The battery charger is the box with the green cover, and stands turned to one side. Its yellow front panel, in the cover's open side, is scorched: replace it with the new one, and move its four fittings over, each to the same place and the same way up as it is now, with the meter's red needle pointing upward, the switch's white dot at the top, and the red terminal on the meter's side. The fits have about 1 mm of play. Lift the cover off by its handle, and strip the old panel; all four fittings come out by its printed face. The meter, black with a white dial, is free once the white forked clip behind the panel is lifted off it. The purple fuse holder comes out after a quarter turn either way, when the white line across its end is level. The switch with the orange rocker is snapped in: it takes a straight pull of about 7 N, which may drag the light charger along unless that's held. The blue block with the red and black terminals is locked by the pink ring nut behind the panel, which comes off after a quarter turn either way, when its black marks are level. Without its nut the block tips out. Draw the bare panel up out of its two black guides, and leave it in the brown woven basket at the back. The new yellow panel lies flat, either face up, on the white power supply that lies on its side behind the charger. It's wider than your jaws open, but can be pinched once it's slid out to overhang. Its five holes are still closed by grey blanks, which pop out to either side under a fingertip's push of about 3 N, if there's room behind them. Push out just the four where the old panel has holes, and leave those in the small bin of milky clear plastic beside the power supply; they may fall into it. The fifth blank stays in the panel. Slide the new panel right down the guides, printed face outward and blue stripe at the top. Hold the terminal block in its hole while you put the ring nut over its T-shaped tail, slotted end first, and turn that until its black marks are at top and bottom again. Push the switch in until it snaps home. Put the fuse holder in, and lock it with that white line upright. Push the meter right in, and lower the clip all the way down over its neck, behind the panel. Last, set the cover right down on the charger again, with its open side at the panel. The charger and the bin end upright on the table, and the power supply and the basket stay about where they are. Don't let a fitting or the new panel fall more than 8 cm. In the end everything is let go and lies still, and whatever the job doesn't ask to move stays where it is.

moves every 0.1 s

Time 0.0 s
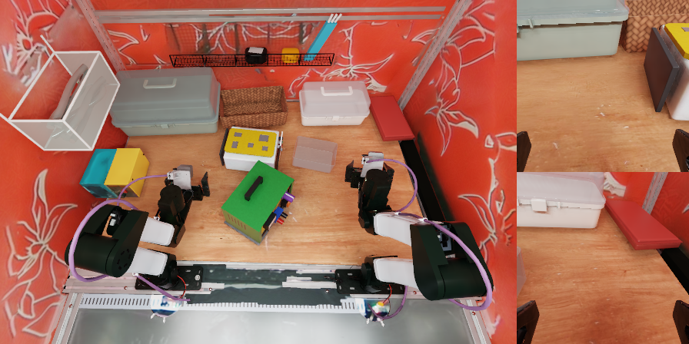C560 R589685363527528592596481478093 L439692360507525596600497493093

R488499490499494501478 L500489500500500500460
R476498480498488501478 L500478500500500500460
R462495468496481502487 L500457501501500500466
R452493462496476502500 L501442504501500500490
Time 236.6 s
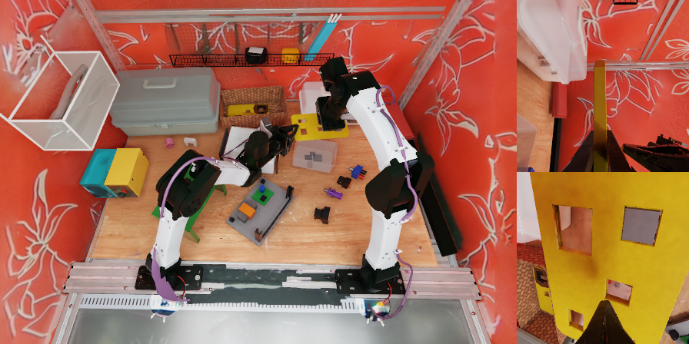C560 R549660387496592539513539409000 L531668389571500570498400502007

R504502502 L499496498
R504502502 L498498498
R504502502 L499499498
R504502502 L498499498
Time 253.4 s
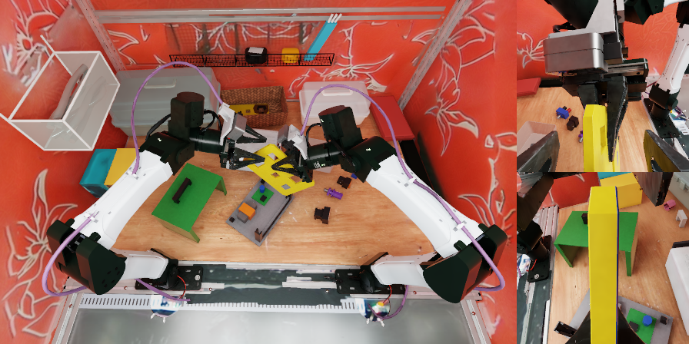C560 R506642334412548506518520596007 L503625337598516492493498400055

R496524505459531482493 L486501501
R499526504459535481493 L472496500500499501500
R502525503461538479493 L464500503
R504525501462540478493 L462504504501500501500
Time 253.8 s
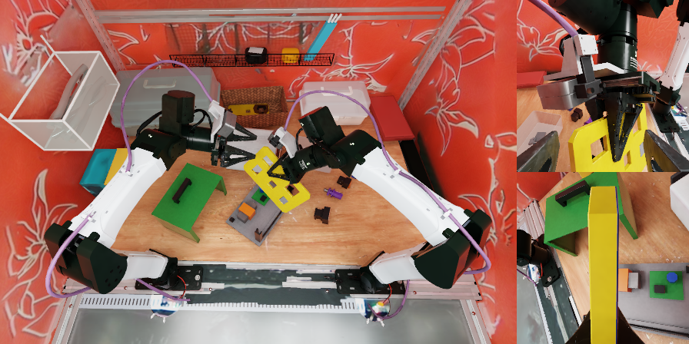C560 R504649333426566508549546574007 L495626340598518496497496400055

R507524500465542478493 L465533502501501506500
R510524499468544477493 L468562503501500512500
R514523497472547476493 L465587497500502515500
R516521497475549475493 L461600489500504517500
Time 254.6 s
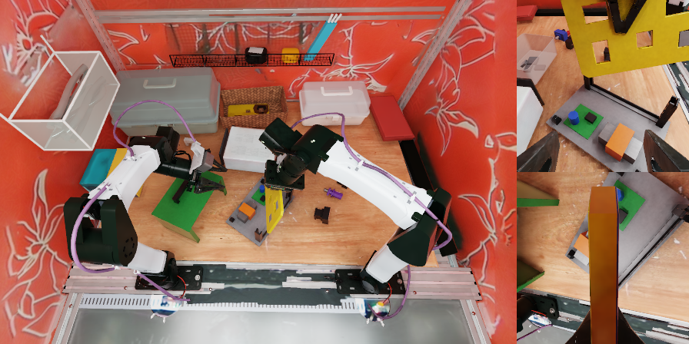C560 R507661328471595512595530491007 L473664337592538494495497400055

R528506498503556474493 L484529467500511504500
R530503499509556475493 L491517475499508502500
R526508503509544478493 L497505486499505499500
R522513506508532482494 L500499492499502497500
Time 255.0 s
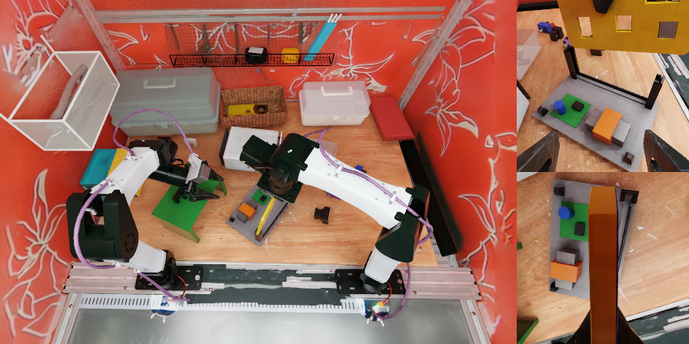C560 R510665326498598521588512454007 L470668333591540489488501401055

R518510509506521487493 L500499493498501497500
R515505509505513491493 L500499494497500497500
R513500506504508493493 L500499494496500497500
R512499505503506494494 L500499494496500498500
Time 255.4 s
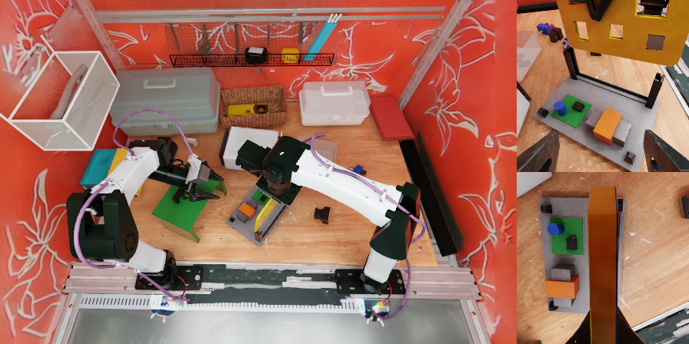C560 R511667327504597523583509444007 L470668332591540489487503401055

R511499504503505494493 L500499494496500498500
R511499504503504494493 L500499494495500498500
R511499504503504493493 L500499494495500498500
R511499504503503493493 L500499494495500498500
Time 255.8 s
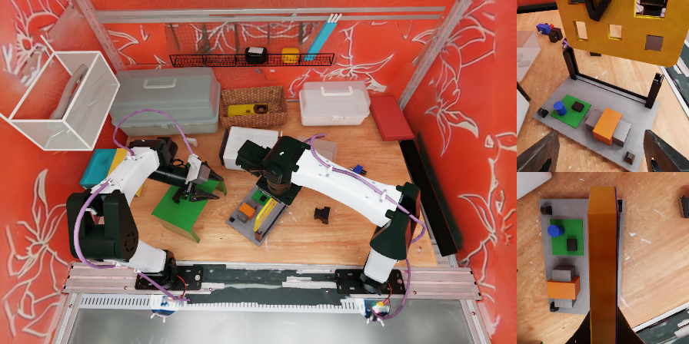C560 R511667327505597523582510444007 L470668332591540489487503401055

R511499504503503494493 L500499494496500498500
R511499504502503494493 L500499495496500498500
R511499504502503494493 L500499495496499498500
R510499504502503494493 L500500496496499498500
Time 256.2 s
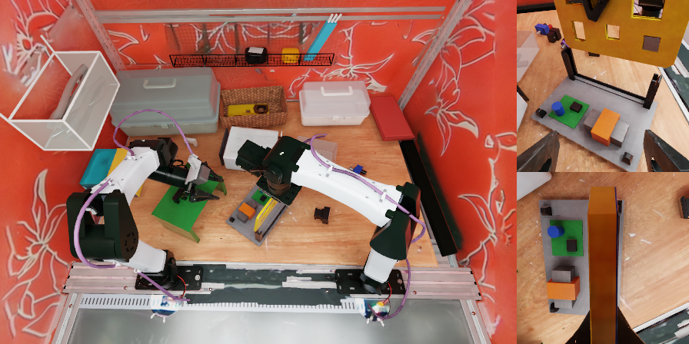C560 R511667327505597523582510444007 L470668332591540489487502401055

R510499504502503494493 L500500496496499498500
R510499504502503494493 L500500496496499498500
R510499503502503494493 L500500496497499498500
R510499504502503494493 L500500496497499498500
R509499503502503495493 L500500496496499498500
R508498504502502495493 L500500496496499498500
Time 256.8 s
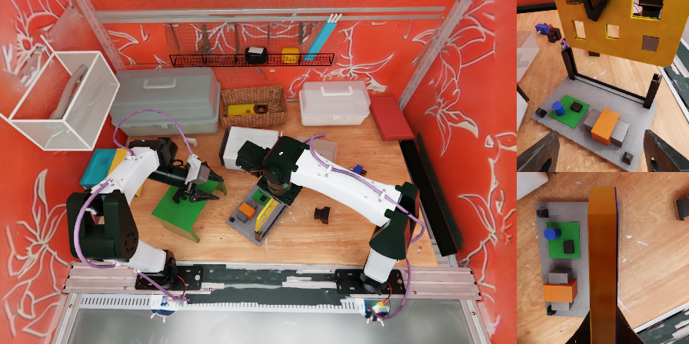C560 R512667327507597523582508443007 L470668332591540489487502401055

R507498504502502496493 L501500496496499498500
R507498503502502496493 L500500496496499498500
R506498504502502496493 L501500496497499498500
R506498504502502496493 L501500496497500498500
R506498504502502496493 L501500496496500498500
R506497504503502496494 L500500496497499498500
R506497504503502497493 L500500496497499498500
R506497503502502497493 L501499496497499498500
R505498502502502498493 L501499496497499498500
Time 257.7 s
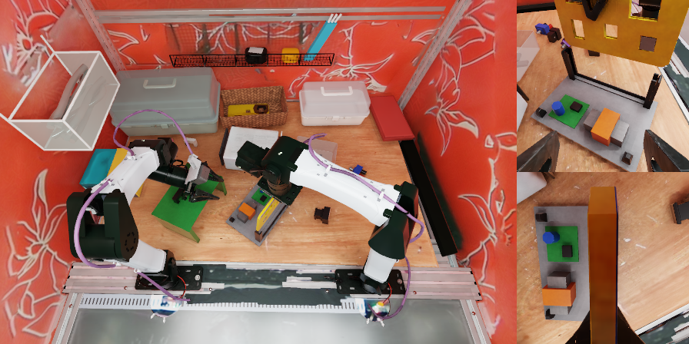C560 R512667327509597524582507443007 L470668332591540489487502401055

R504498502501502498493 L501499496497499498500
R504498502 L501499496497500498500
R504498502 L501499496497500498500
R504498502 L500499496497500498500
R504498502 L500499496497499498500
R504498502 L501499496497499498500
R503498502 L501500497497499498500
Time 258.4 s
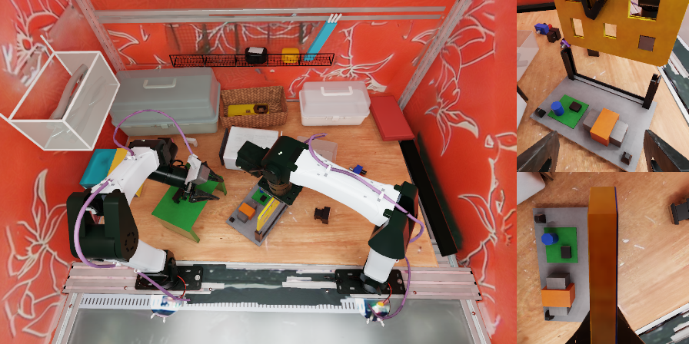C560 R513667328509597524581507442007 L470668332591540488487501401055

R503498502 L501500497497499498500
R502499501 L501500497497499498500
L501500497497500498500
L501499497497500498500
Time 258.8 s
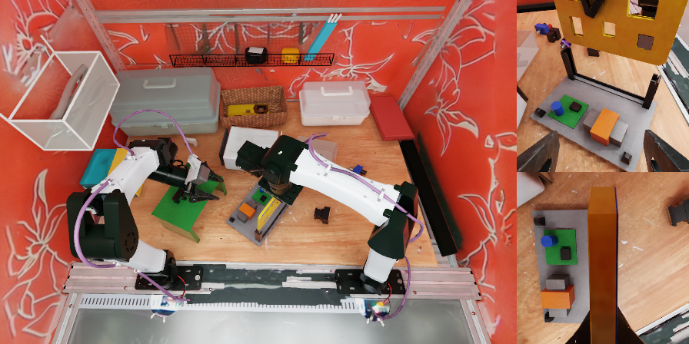C560 R513666328510596525581506442007 L470668332591540488487501401055

L501500497497499498500
L501499497497499498500
R498502505501499499493 L501499497497499498500
R495504508502499498493 L501500497498500498500
R496510507501499496493 L501500497498500498500
R499514504499499495493 L501500497497499498500
R500511502499499497493 L501500497497499498500
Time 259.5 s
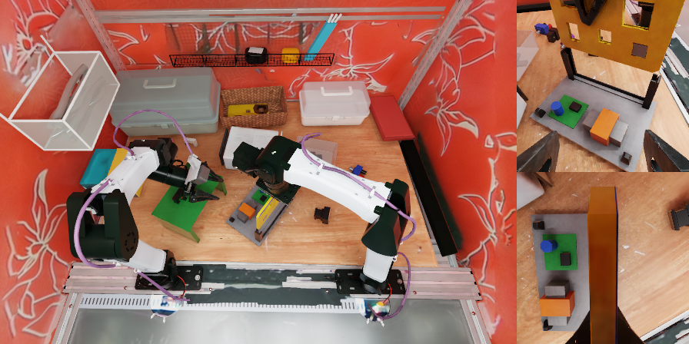C560 R512669329514596525581503442007 L470668332591540488487501401055

R501507500 L501500497497499498500
R501504500 L501500497497499498500
R500504500 L501500497498500498500
R501504500 L501500497498500498500
R501504500 L501499497497499498500
R500504500 L501500497497499498500
R501504500 L501499497497499498500
R501504500 L501500497498500498500
R501504500 L501500497498499498500
R501504500 L501499497497499498500
R500504500 L501500497497499498500
R501504499 L501500497498500498500
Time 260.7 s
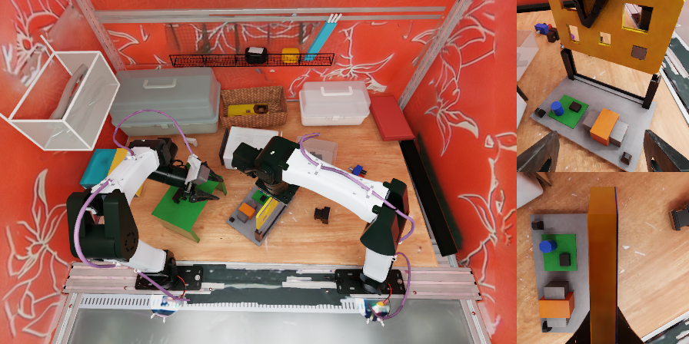C560 R512669329514596525581503442007 L470668332591540488487501401055

R501503499 L501499497498499498500
R501503499 L501500497497499498500
R502503499 L501500497497499498500
R502503499 L501500497498499498500
R502504499 L501499497498500498500
R502506498499500498493 L501500497498500498500
R503507498 L501500497497499498500
R503507498498500498493 L501499497497499498500
R503507498 L501500497497499498500
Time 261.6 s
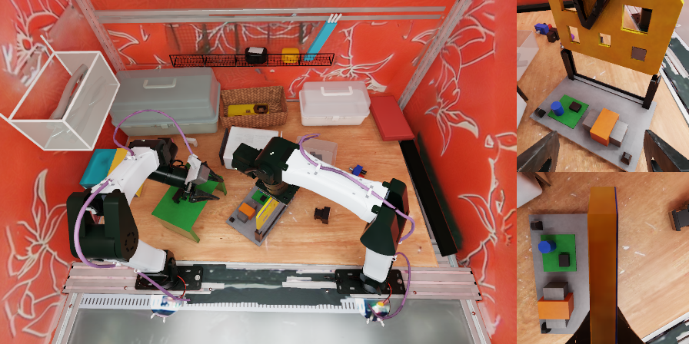C560 R512670329515596525581503442007 L470668332591540488487501401055

R502506498 L501500497497500498500
R502506498 L501500497498500498500
R502506498 L501499497498499498500
R502506498 L501499497497499498500
R502506498 L501500497497499498500
R502505499 L501500497498500498500
R501504499 L501500497498500498500
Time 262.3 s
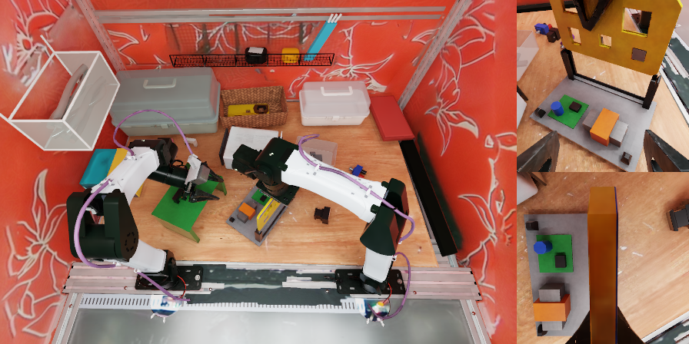C560 R513671329516596524581501442007 L470668332591540488487501401055

R500502500 L501500497497499498500
L501500497497499498500
L501500497497499498500
L501500497497500498500
L501500497498499498500
R499501500 L501499497497499498500
R498501501 L501500497497499498500
R498502500 L501500497498500498500
R498502500 L501500497498500498500
